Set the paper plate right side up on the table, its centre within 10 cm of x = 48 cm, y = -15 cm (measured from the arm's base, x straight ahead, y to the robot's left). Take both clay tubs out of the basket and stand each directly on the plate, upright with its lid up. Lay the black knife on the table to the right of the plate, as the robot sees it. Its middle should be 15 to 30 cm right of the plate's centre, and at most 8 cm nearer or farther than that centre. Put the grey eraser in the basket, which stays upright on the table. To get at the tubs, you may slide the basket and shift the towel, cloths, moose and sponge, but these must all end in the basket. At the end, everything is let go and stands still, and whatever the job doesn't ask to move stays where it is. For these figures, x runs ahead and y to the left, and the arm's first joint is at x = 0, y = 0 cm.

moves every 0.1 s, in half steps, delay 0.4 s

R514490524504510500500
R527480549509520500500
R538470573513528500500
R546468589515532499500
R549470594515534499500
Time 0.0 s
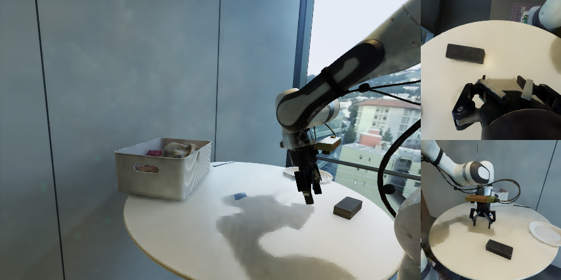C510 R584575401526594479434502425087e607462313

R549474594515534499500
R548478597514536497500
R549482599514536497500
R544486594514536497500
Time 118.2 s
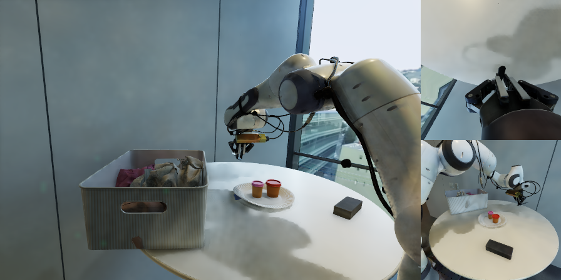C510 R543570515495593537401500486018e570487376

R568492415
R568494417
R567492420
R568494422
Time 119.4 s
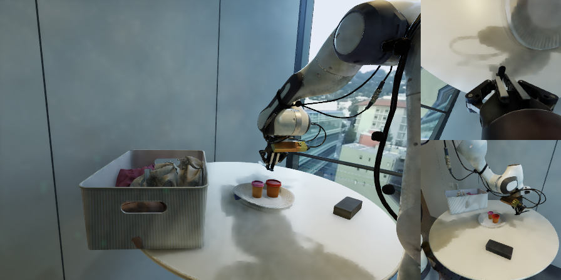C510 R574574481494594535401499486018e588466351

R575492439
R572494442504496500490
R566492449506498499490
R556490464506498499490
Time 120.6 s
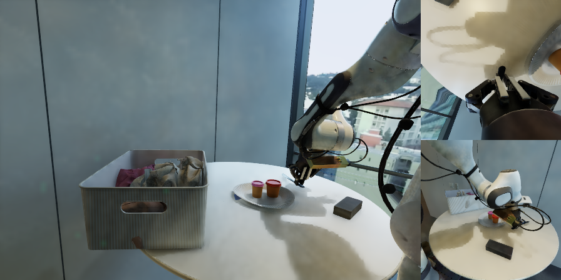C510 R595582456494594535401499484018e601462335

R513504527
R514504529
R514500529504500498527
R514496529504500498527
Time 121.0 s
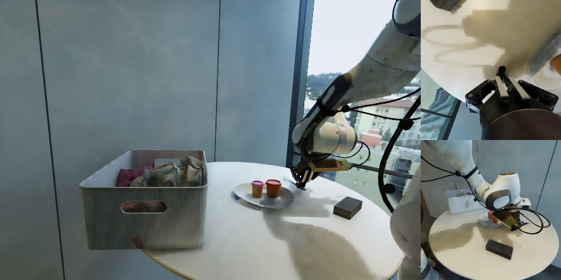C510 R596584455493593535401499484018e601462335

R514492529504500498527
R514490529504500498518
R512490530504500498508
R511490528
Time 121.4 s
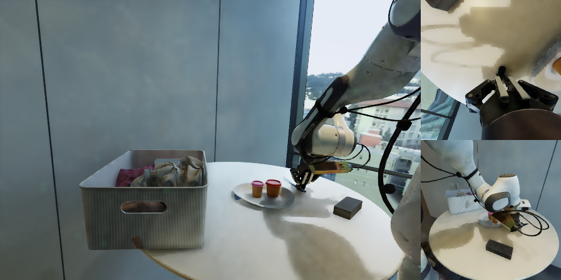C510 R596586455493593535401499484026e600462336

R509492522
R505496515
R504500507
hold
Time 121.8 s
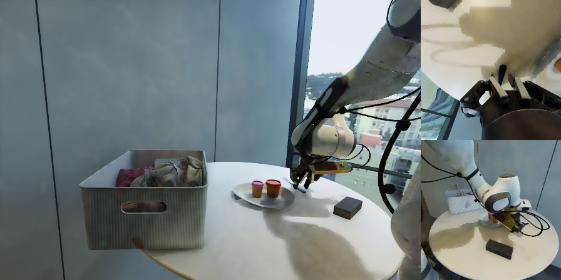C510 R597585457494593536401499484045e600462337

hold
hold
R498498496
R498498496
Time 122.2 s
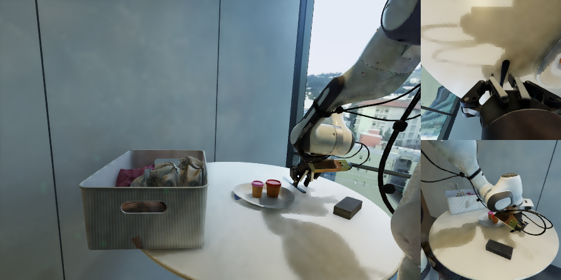C510 R598585459494593537401500484045e599462338

R498498496
R498498496
R498498496
R498498496
R498498496
R498498496
R498498496
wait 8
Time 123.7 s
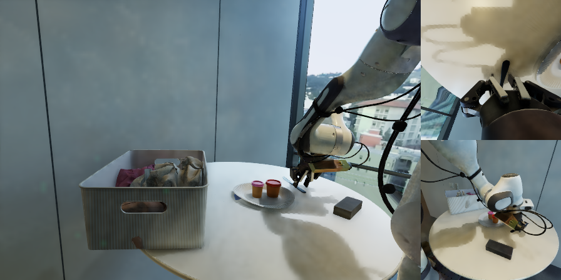C510 R598584458494593536401500484045e599462338

hold
R503456492
R505408484
R511396472496514502531
R519400462493530504531
R526426449489542505528
R529448446487546504519
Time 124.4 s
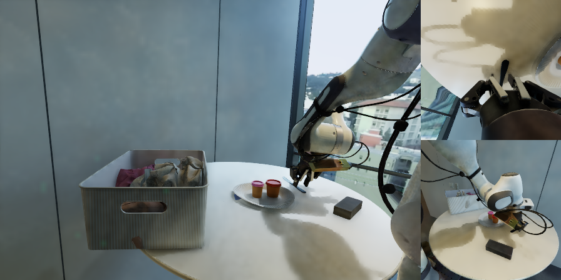C510 R597579457494593535401500484046e602462333

R532466442484550503509
R533474439483552502500
R533480435483552502500
R536482433483552502500
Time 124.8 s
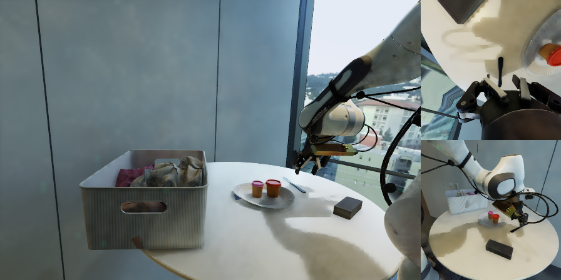C510 R599568451495595531400495499076e605461323

R538488428483552502500
R540492422482552500500
R541500415482552500500
R541504411484552499500
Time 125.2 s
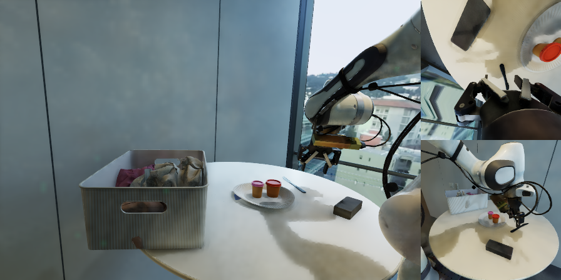C510 R603564442498598522403493524076e606461314

R542508413486550498500
R539510421488544499500
R533508432490538498500
R524506455494528496500
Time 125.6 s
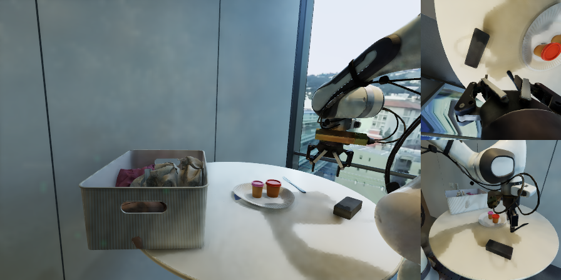C510 R609564428499599510414494551076e606462306

R520506463494524496500
R518506469496520496500
R520506472496520496500
R519506475496518496500
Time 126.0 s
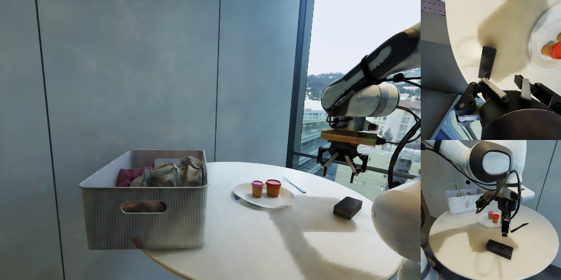C510 R613564419498600505423495564076e605463301

R518506478496516496500
R516504479496516496500
R515504481497514495500
R515504481497514495500
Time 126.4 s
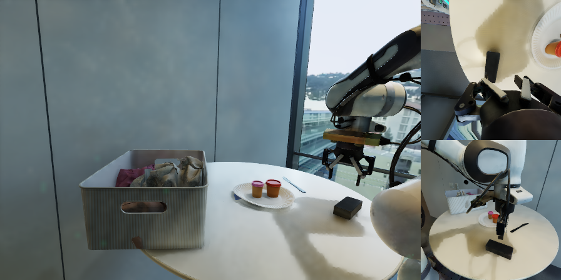C510 R614565414498600502429497571076e605464298

R513504485497512495500
R511504490499510494500
R509502496500508496500
R508502498500506496500
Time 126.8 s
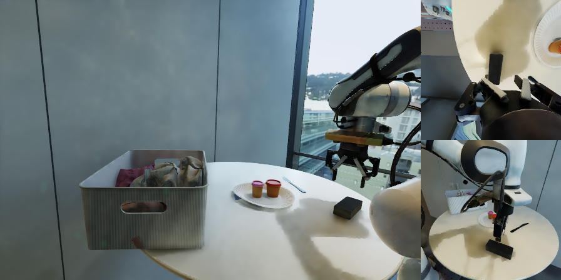C510 R615565412497600500432498574076e605464297

R508502498500506496500
R508502498499506494500
R509502500500504496500
R507502501
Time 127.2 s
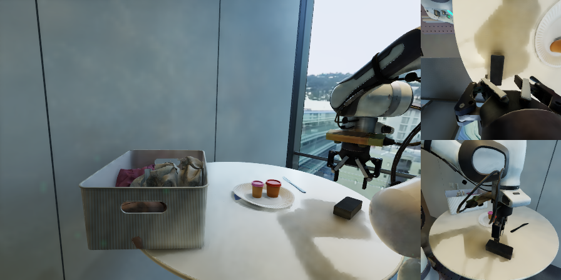C510 R616565411497600500434498575076e604465296

R507502501
R505502502
hold
hold
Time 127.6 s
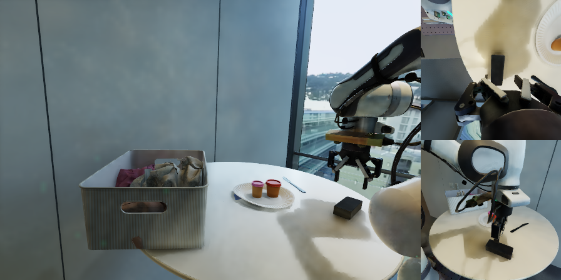C510 R616566410499600500436499577076e604465296

hold
hold
hold
hold
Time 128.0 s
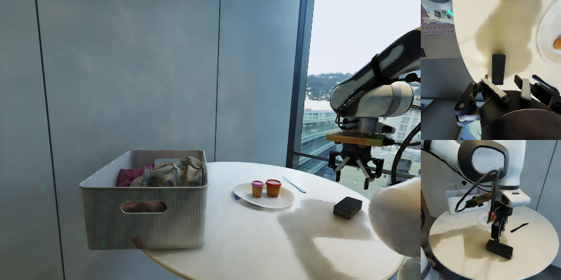C510 R617566410499600500436500577076e604465296

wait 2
R501528502
R504554500
R506576499
R508586498
R507582501
R507574501
R508556503
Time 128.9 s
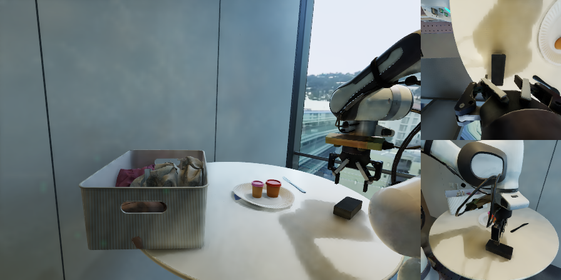C510 R617572410500600501436499576076e604464298

R508540503
R508524503
R508512503
R508506503500500500460
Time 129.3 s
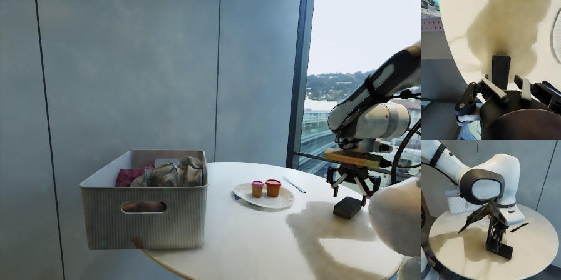C510 R617582410499600501436499577076e604463302

R507504501500500500460
R507504501500500500460
R507504501498500501460
R505502502498500501460
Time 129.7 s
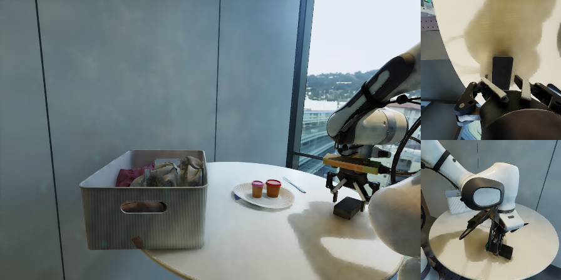C510 R617584410500600501436499577073e603462305

R503502501498500501460
R503502501498498501460
R501502502498498501460
hold
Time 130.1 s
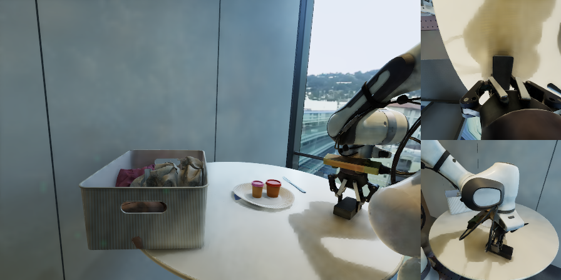C510 R617584410500600501436499577047e604462305

hold
hold
hold
R498454501
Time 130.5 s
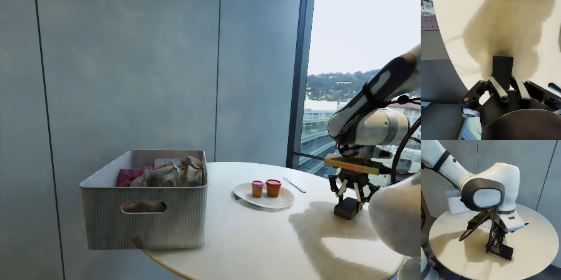C510 R618584410499600501436499577047e604462305

R497406499
R497362499
R494330496
R489366492
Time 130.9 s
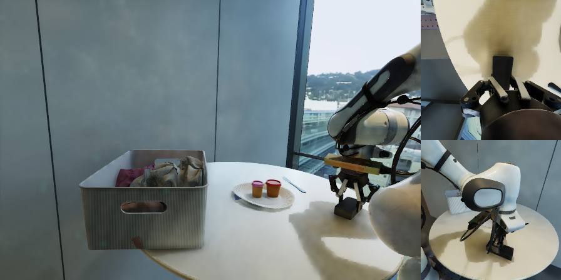C510 R618584410499600500436500577046e604462304

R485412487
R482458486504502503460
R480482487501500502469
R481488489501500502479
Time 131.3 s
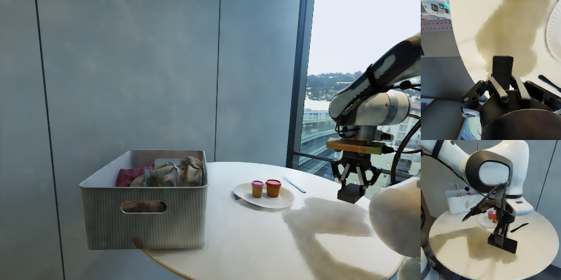C510 R620566412501600499435501576041e604463300

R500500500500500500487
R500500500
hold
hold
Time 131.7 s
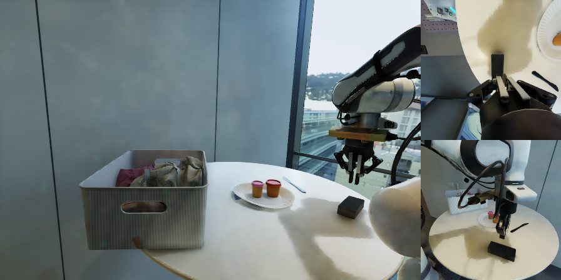C510 R620562412501600500435501576003e604465296

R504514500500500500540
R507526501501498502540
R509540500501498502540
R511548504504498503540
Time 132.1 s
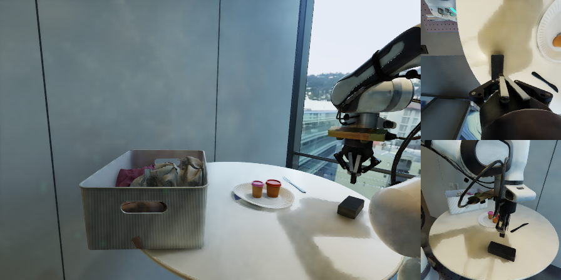C510 R619562412501600500435501576000e604464297

R513550505504498503540
R513550505504498503540
R512556505503498501534
R511564504504498500524
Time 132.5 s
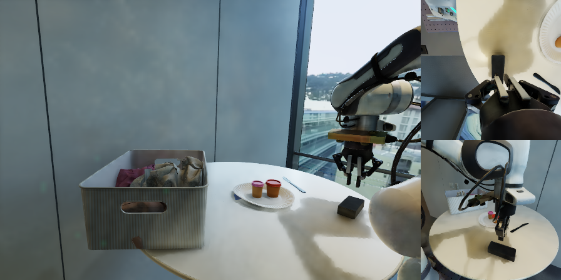C510 R620566411500600499434501575032e604464298

R509572505504498500515
R508578503504498500505
R510566502
R510550502
